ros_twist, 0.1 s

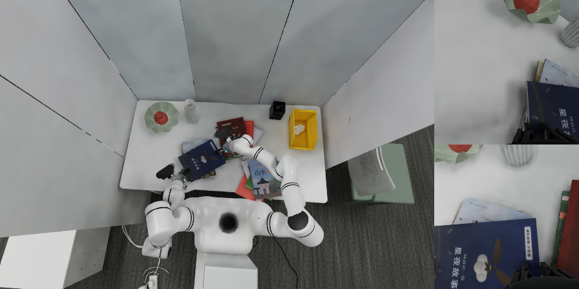R 375 59 58, 13 36 -92, 55 -80 -24, 21. L 258 242 51, 52 0 -85, 52 -79 32, 15. Camera 16 49 1310, 30 1 -95, 6 -100 0

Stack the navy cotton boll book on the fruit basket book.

right_twist: {linear: {x: 0.001, y: -0.002, z: -0.007}, angular: {x: 0.04, y: 0.05, z: -0.01}}
right_gripper: {position: 0.019}
left_twist: {linear: {x: -0.001, y: 0.001, z: -0.004}, angular: {x: 0.00, y: 0.00, z: 0.00}}
left_gripper: {position: 0.013}
